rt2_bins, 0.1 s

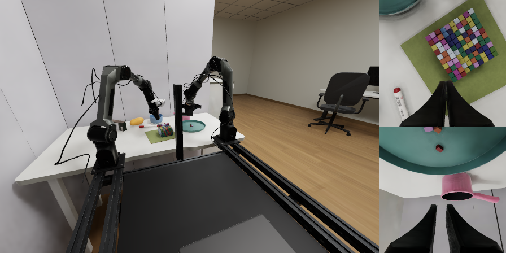R 365 -228 121, 65 -29 -71, 41 91 0, 12. L 322 30 116, -7 -25 -97, -92 40 -4, 0. Camera -613 165 442, 85 -34 -39, -37 -93 0

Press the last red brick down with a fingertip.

0 130 123 128 127 128 125 228 127 124 126 128 128 126 255
